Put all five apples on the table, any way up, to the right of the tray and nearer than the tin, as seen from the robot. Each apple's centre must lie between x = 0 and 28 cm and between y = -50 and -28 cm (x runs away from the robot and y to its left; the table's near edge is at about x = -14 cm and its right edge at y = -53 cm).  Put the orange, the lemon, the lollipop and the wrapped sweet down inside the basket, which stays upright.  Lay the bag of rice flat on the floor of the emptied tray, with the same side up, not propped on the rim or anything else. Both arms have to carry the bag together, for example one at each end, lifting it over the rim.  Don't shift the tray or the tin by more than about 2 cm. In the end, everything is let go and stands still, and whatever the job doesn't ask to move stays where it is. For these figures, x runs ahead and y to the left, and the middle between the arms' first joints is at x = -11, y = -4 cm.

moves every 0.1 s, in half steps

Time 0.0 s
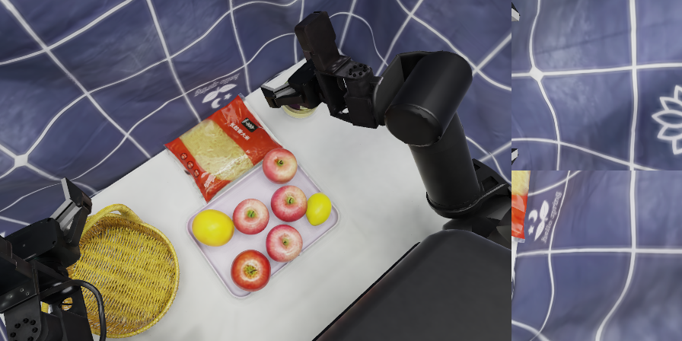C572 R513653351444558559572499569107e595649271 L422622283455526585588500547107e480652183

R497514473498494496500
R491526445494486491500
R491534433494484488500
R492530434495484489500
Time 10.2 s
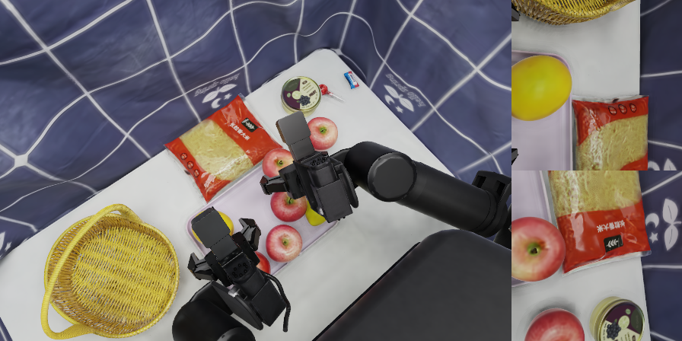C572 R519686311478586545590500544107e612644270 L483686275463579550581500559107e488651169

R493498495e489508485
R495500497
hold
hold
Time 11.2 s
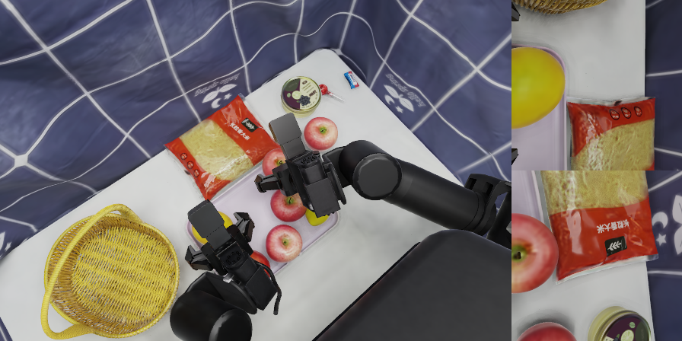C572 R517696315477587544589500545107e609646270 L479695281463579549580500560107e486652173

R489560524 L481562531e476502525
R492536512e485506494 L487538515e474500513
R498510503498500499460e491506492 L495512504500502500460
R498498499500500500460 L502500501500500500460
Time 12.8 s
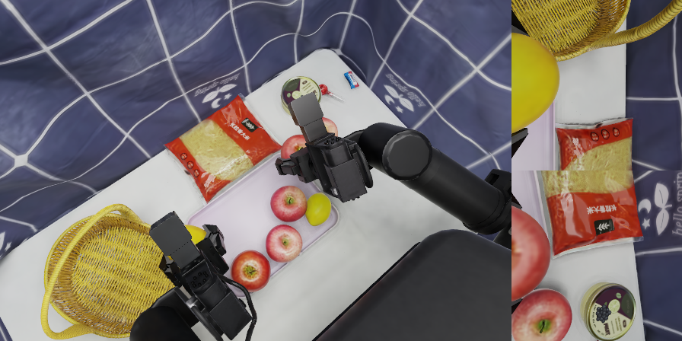C572 R525684318477587544589501545077e613644269 L469677271464579549580500560081e478649167

R517492504 L486484481
R517492504 L494494491
R519490504 Le520504499
R519488504 Le522504500
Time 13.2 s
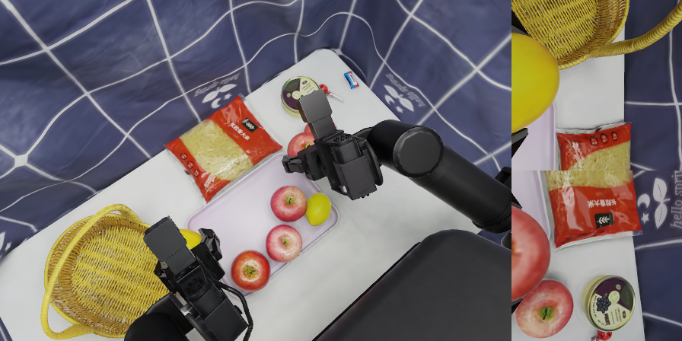C572 R528682319477587544589501545077e616643269 L468676269463579549580501560081e479649166

R518490502
R515492503
R515492503
R515490503
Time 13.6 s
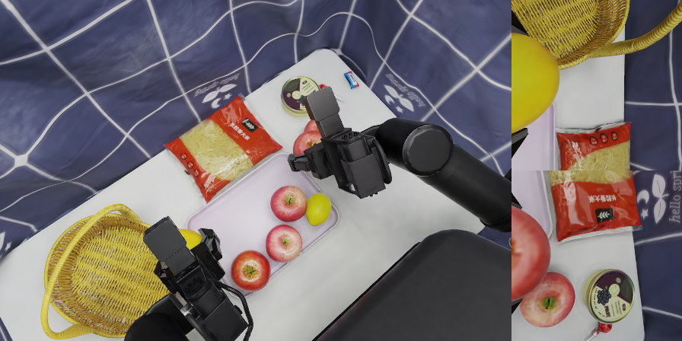C572 R531680319477587544589501545077e618642268 L468676269463579549580500560081e480649166

R512492504
R508496503 Le514502500
Le514502500
hold
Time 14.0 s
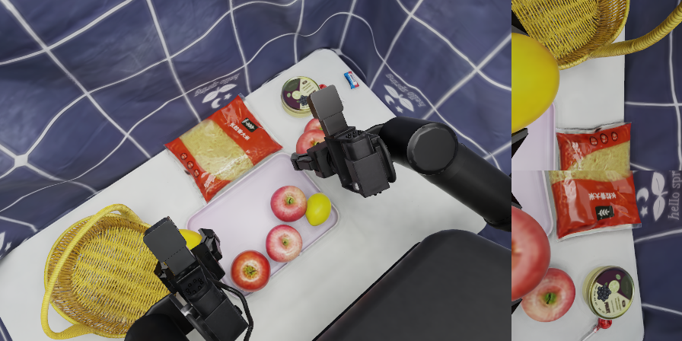C572 R532680319477587544589501545077e620641268 L468676269463579549580500560081e481649165

hold
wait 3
R524518500500506500490 L476492481503494507490
R549536500500512500490 L454484461504488515490
R560546498499512497490 L448482452503486517490
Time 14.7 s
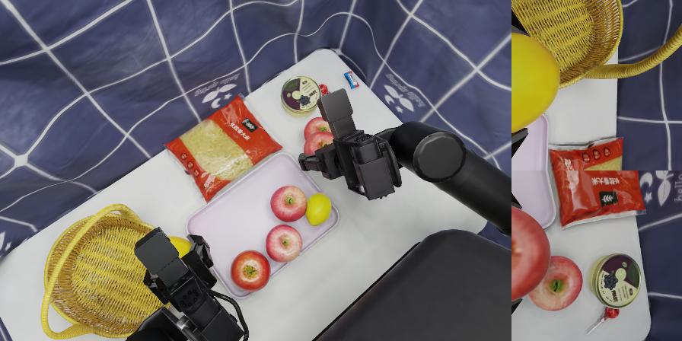C572 R537683320479586545591501542077e623639265 L463674266457576548577503564081e481648161

R557546495501510498490 L452490453502482518490e521482452
R556546497501508498490 L450496453503478524490e531482451
R558548494 L452506453505476525490
R558550496 L451510452503476527490
